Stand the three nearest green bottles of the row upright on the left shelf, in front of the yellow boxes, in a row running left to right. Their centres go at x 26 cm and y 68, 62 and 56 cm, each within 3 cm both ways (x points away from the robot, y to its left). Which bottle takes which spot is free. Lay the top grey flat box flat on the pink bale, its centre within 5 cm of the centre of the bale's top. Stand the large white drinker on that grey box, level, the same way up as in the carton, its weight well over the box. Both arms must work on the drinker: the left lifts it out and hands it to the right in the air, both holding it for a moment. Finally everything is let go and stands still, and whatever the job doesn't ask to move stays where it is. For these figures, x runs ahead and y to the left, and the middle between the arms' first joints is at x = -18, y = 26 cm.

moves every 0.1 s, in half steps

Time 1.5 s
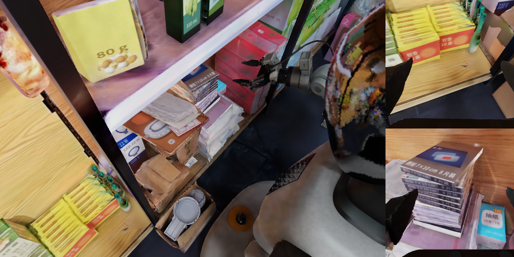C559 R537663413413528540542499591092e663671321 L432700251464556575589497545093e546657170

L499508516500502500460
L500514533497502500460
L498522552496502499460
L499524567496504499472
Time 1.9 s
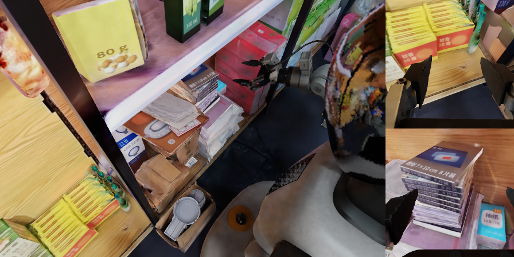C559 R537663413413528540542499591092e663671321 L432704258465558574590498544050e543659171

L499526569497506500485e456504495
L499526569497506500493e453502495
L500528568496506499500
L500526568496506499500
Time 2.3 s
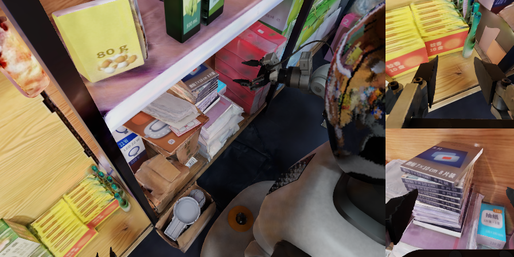C559 R537663413413528540542499591092e663671321 L431709271468560573591498541039e534661171

L500524568496506499500
L500526568496504499500e444506505
L497528568496504499500e441504505
L500530565496506499500
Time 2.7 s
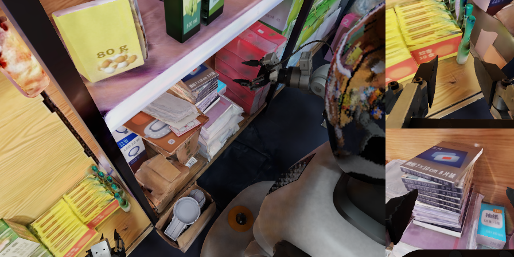C559 R537663413413528540542499591092e663671321 L431715285471563572593499538039e522663173

L497530565496504499500
L496530564496504499500
L497526562496504499500e437504515
L497524551e440494510
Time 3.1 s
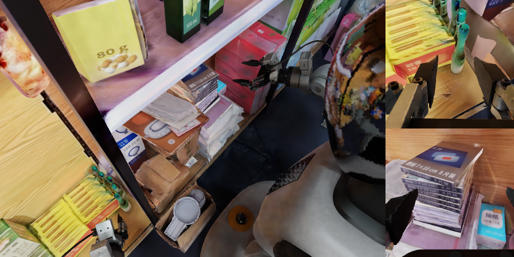C559 R537663413413528540542499591092e663671321 L430720298473565571593499536039e512667177

L500522538497504500500
L500520530
L495514526497502500500
L497512521e463490504
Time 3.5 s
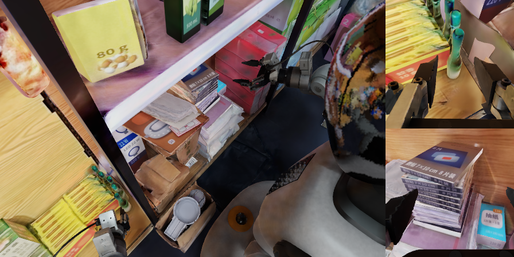C559 R537663413413528540542499591092e663671321 L430723305475566571594499534039e506668180

L497508519e463482499
L498510511
L500508511499502499500
L496506510e473486500
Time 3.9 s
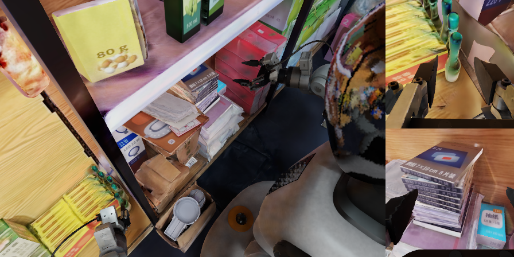C559 R537663413413528540542499591092e663671321 L430724308476566571594499533039e501666180

L496504507e470478494
L497506506
L499508507
L497506506e477484498
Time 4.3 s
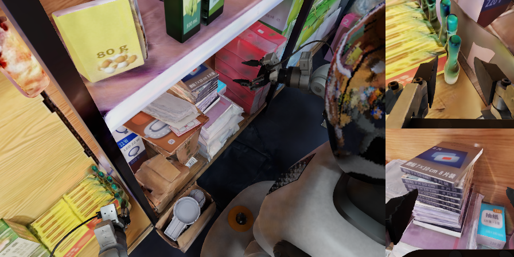C559 R537663413413528540542499591092e663671321 L430725310476566571594499533039e497663180

L499504501e479482497
hold
hold
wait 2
L496508510
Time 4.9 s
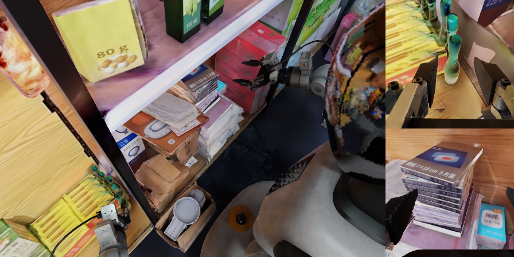C559 R537663413413528540542499591092e663671321 L430726310476566571594499533039e494661180

L494516519
L491524524e474506520
L488526525e470502521
L490524520
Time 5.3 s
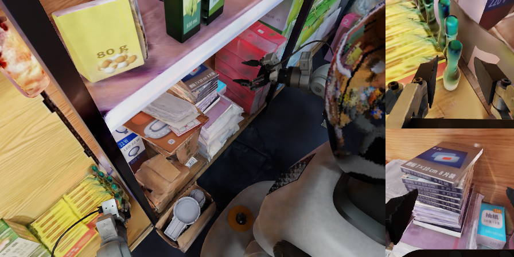C559 R537663413413528540542499591092e663671321 L428730315476566571594499533039e490663183

L492520517
L495514514
L495510512e479492508
L495510509e473486505
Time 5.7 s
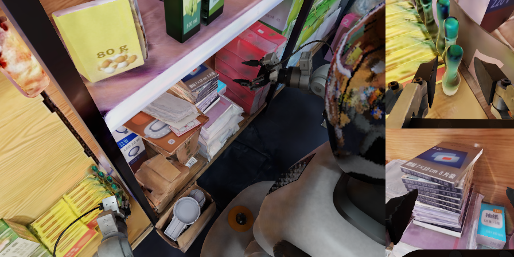C559 R537663413413528540542499591092e663671321 L428732318476566571594499533039e488664186

L495510506
L496510507
L495508509
L498508509e485494508
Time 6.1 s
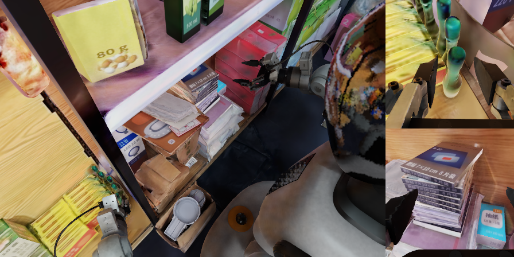C559 R537663413413528540542499591092e663671321 L427734320476566571594499533039e486664187

L497506506e480488504
L497504500497500500461
L499502499497500500461
L500500500500500500472
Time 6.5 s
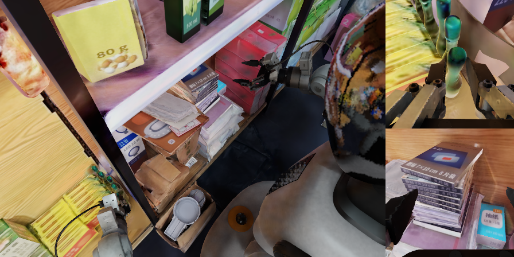C559 R537663413413528540542499591092e663671321 L427735320476567570594499533021e484662188

L500498500500500500480
L500498500500500500480
L500500500500500500480
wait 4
L504490496
L508480491
L503470470
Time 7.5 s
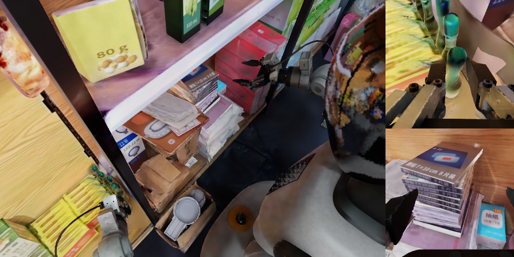C559 R537663413413528540542499591092e663671321 L428733318476568570594499533021e484660185

L494466454e491436457
L481480441e488432459
L473490440500498503490
L470498435
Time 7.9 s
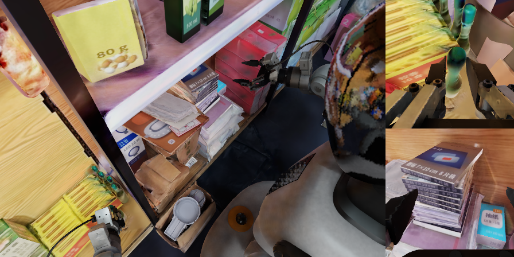C559 R537663413413528540542499591092e663671321 L424730306475567570594500534021e483648178

L469500433
L466500434
L466500434500498500490
L466500434
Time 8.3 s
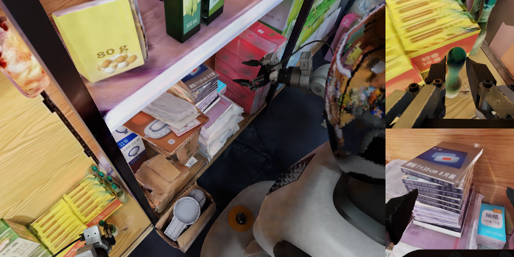C559 R537663413413528540542499591092e663671321 L418730293475567570594499534021e482638173

L469500442
L477500460e507482490
L483502468500498500490e510494493
L483502471
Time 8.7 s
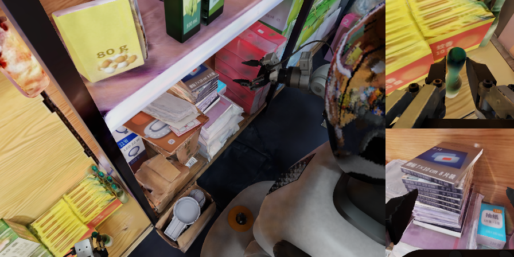C559 R537663413413528540542499591092e663671321 L414731284474567570594499535021e483633172

L485504472
L485500478
L488500484
L493504490
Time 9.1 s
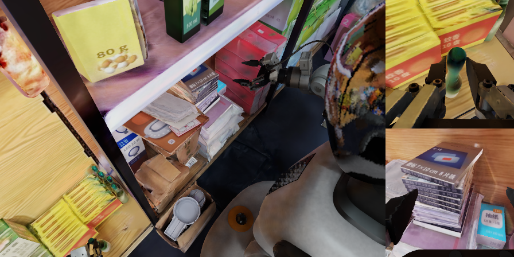C559 R537663413413528540542499591092e663671321 L412732280474567569594499535021e483632171

L494508497
L497510500
L497508500
L496508499
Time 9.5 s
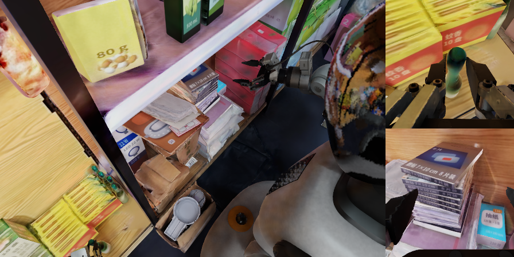C559 R537663413413528540542499591092e663671321 L412734279474567569594499535021e483633171

L497506500
L497502500500498500518
L499498501501498501518
L500498503501500501516
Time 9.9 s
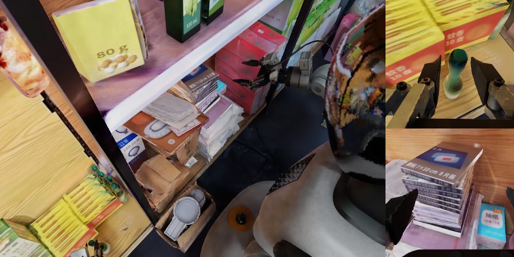C559 R537663413413528540542499591092e663671321 L411734279473567569593500536035e484634171

L501500501500500500506
hold
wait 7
L501482499
L503466500
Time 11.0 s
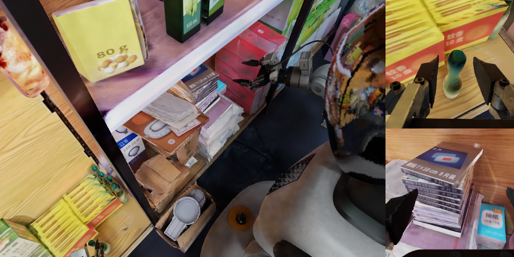C559 R537663413413528540542499591092e663671321 L411732279473567569593500537038e483632171

L508448512
L517440523
L525458547
L528484564
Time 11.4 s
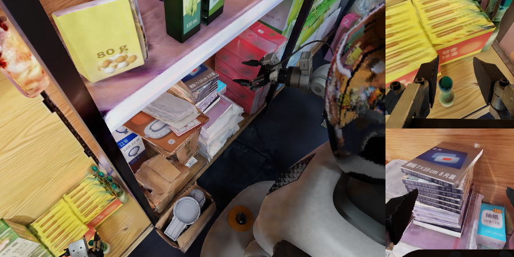C559 R537663413413528540542499591092e663671321 L413723285472567569593500537038e481627171

L531502569
L528504570e502564515
L527504571e512582516
L526502573
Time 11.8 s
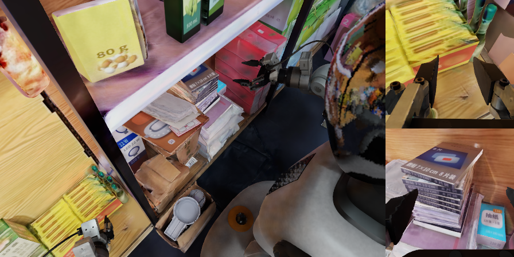C559 R537663413413528540542499591092e663671321 L419724299473567569593500537038e481637175

L523502573
L523504567
L516502545
L513502533
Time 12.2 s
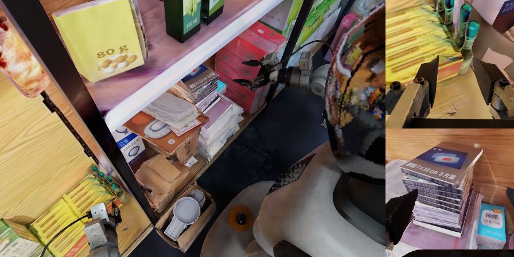C559 R537663413413528540542499591092e663671321 L422725310473567569593500537038e481648180

L511504532
L514504532e489514517
L511502526e486504515
L508502521
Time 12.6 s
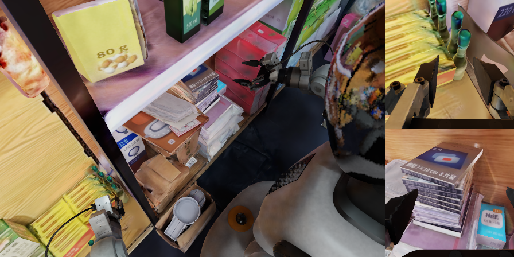C559 R537663413413528540542499591092e663671321 L424725316473567569593500537038e480652183

L508502518
L506504514
L505502513e488494508
L506504511e485490508
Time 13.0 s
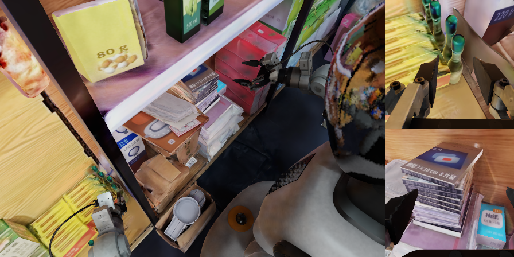C559 R537663413413528540542499591092e663671321 L425725319473567569593500537038e479653184

L505502510
L505502510
L502502507
L503502503
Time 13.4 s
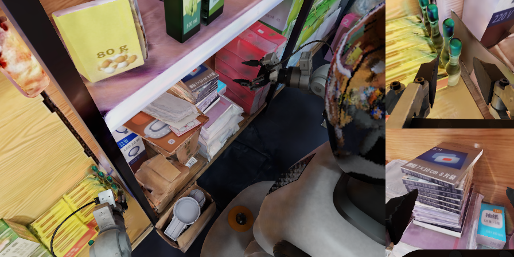C559 R537663413413528540542499591092e663671321 L426725320473567569593500536038e478653186

hold
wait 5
L498510509
L494518516
L491526522
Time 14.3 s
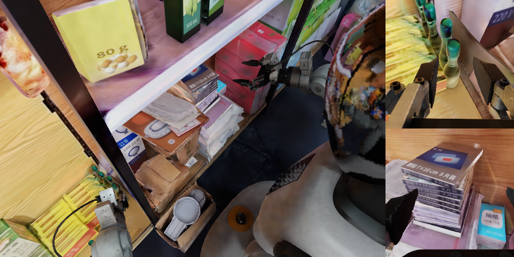C559 R537663413413528540542499591092e663671321 L425728323473567569593500536038e477656188

L488526522
L490522520e484508523
L489518515e481498518
L489514509
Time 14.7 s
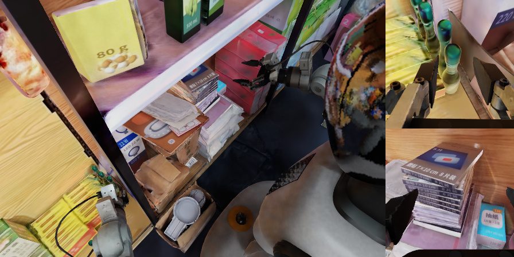C559 R537663413413528540542499591092e663671321 L424732327473567569593500536038e475658192

L493510505
L495508506
L493508507
L493508507e488496510
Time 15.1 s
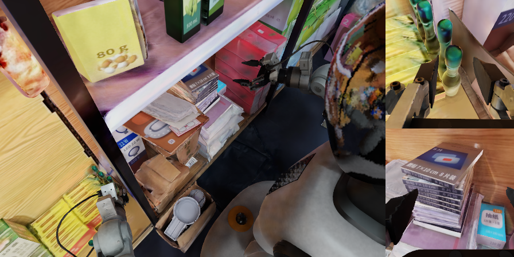C559 R537663413413528540542499591092e663671321 L424733328473567569593500536038e475660194

L493508507e486492509
L490510505
L493508502
L496504502500500500463
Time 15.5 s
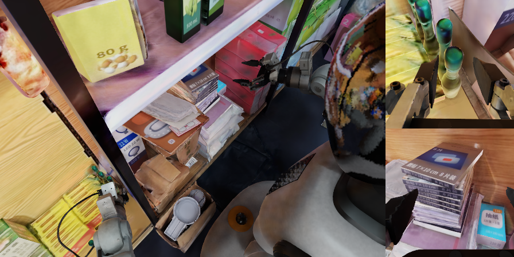C559 R537663413413528540542499591092e663671321 L423735329473567569593500536033e473659195

L497500500500500500463
L497500500500500500473
L497500500500500500481
L497500500500500500481
L499500499500500500481
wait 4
L504490498
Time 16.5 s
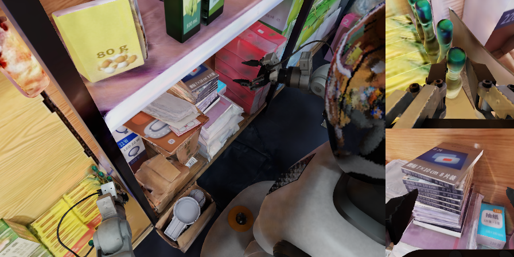C559 R537663413413528540542499591092e663671321 L423735329473567569593500536021e473659195

L511480500
L531470490501512499490
L546464482503522500490
L535476459501520501490
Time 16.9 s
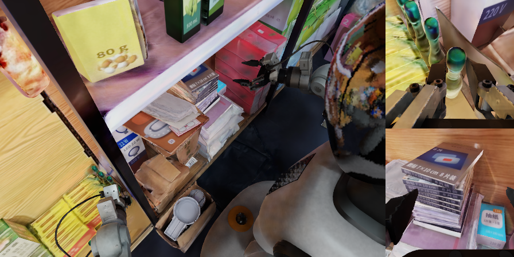C559 R537663413413528540542499591092e663671321 L429730325480567571596499527021e473652190

L530486446501518501490
L506494435500504500490
L487496434500494500490
L479496437500488500490
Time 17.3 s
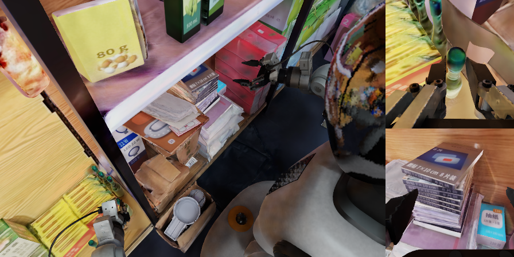C559 R537663413413528540542499591092e663671321 L429730312481567572597499526021e473639182

L476498437500486500490
L476498437501486501490
L476500440500488503490
L487500464499494501490
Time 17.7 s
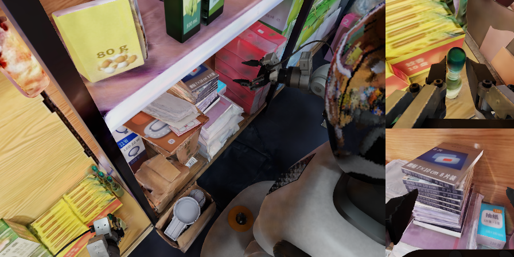C559 R537663413413528540542499591092e663671321 L425730299475567569594500534021e473628178

L490498472500494500490
L487498472503492500490
L486502468500492500490
L489502474
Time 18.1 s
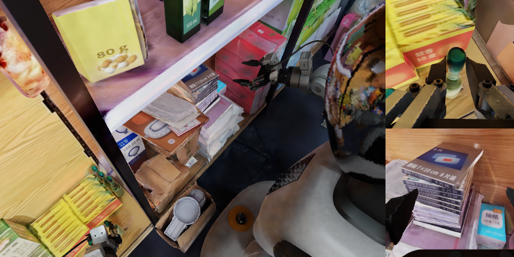C559 R537663413413528540542499591092e663671321 L423730294472567569592499539021e473624177

L491502483
L494508492500498500490
L497510494
L498512496
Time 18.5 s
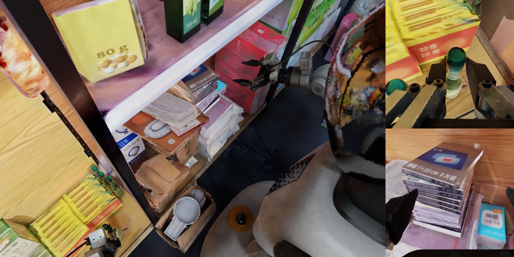C559 R537663413413528540542499591092e663671321 L422732292471567568592500540021e473623177

L496510496
L496510496501498501490
L496510496
L498510496
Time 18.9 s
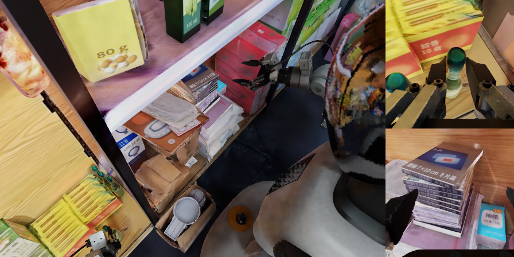C559 R537663413413528540542499591092e663671321 L421734291470567568592500540021e473625177

L497504497500498500519
L499500499500498500519
L500500500500498500516
L501500501500500500506
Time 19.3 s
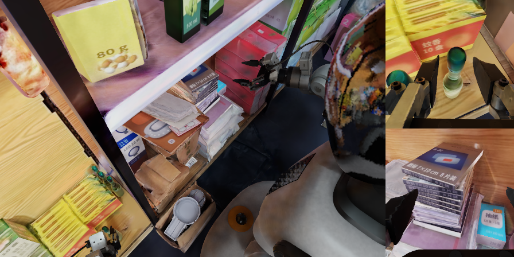C559 R537663413413528540542499591092e663671321 L421735290470567568591500541037e473625177

hold
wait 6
L501482501
L501466499
L500446511
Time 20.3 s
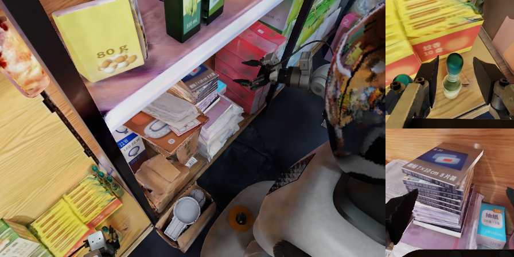C559 R537663413413528540542499591092e663671321 L421730290470567568591500541038e472622177

L504438525
L502454551
L499480567
L500496574
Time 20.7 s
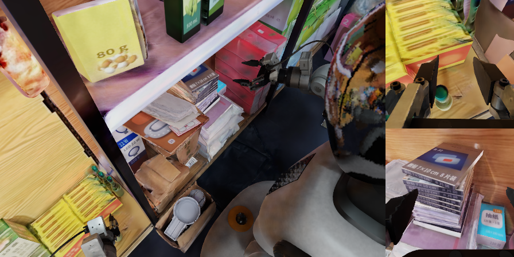C559 R537663413413528540542499591092e663671321 L422724300470568567592500540038e472625178

L495498574
L490500573503500500500
L487502567
L492504539e504554522
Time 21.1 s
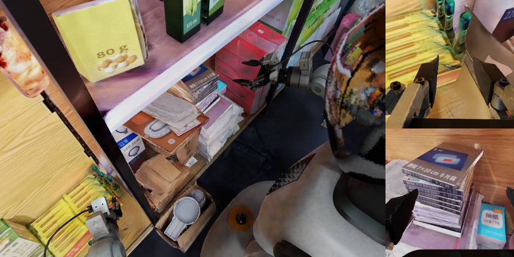C559 R537663413413528540542499591092e663671321 L422724314471567568592499540038e473642183

L494504533e502542521
L493506534
L495502538
L493504526
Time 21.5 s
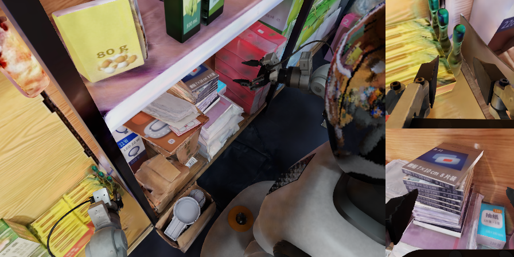C559 R537663413413528540542499591092e663671321 L421725322471567569592499540038e473650187

L494504521
L494504516499500501500
L496504513e486498512
L496504510e485492511
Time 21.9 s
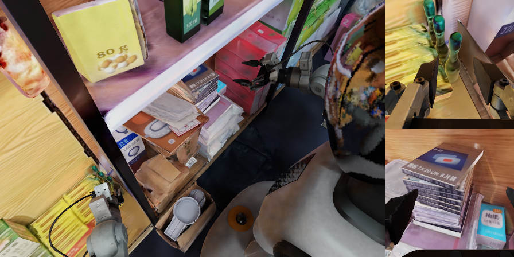C559 R537663413413528540542499591092e663671321 L421725326471567569592500539038e472652191

L496504507
L495502509
L496504510
L496504507
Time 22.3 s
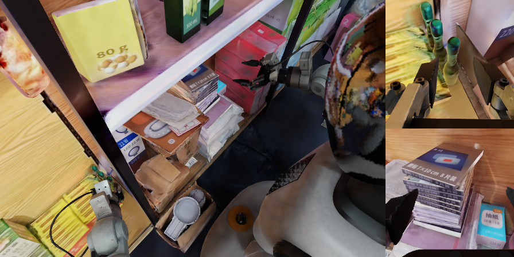C559 R537663413413528540542499591092e663671321 L421725328471567569592500539038e471653192

L496504502e490492505
L496502499e490490502
L496502496
L497502497
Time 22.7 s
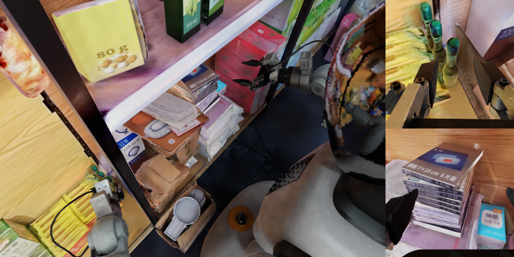C559 R537663413413528540542499591092e663671321 L421726328471567568592500539038e470652193

L497502497
L497502497
L497502497
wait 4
L496508507
L494516516
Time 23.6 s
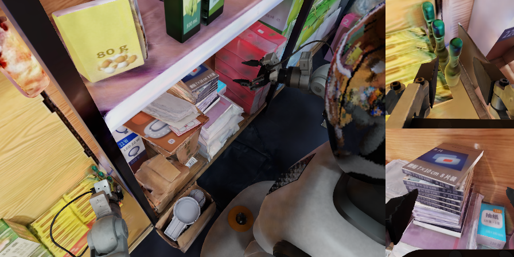C559 R537663413413528540542499591092e663671321 L420726329470567568592500540038e470653194

L491524524
L491526524
L492522520e490510523
L494518516e488502519
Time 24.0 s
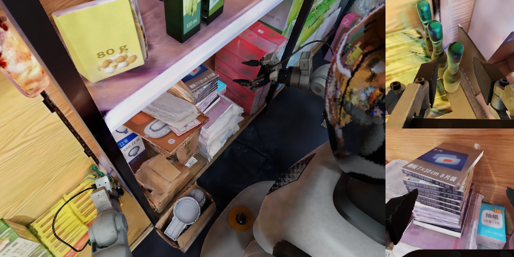C559 R537663413413528540542499591092e663671321 L418731333470567568592500540038e469656198

L493514513
L498510509
L499508507
L499508510
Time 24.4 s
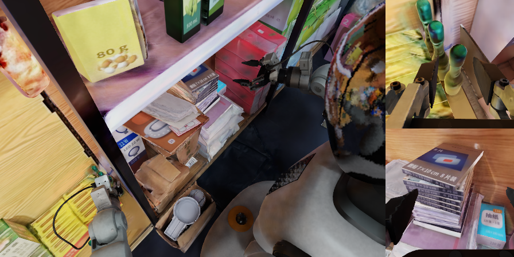C559 R537663413413528540542499591092e663671321 L417733335470567568592500540038e468657201

L499508510
L499508510e491496510
L499508510e488494510
L497506506
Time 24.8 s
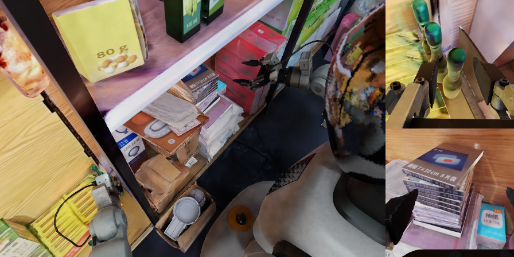C559 R537663413413528540542499591092e663671321 L416734337470567568592500540038e466657203

L499504501500502500463
L501502501500502500463
L501502501500500500473
L501500501500500500480
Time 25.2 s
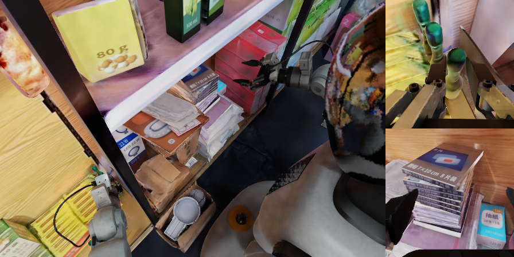C559 R537663413413528540542499591092e663671321 L416735337471567568592500539021e466657203

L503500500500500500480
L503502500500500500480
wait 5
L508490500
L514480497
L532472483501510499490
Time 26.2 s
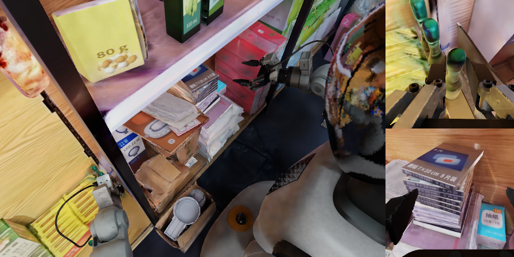C559 R537663413413528540542499591092e663671321 L419733335472567568592500538021e466655201

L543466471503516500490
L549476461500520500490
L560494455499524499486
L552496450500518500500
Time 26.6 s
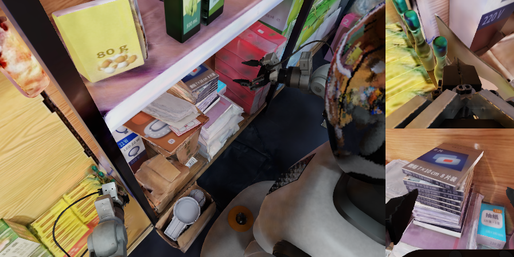C559 R537663413413528540542499591092e663671321 L428729327481567572597500525000e467647192

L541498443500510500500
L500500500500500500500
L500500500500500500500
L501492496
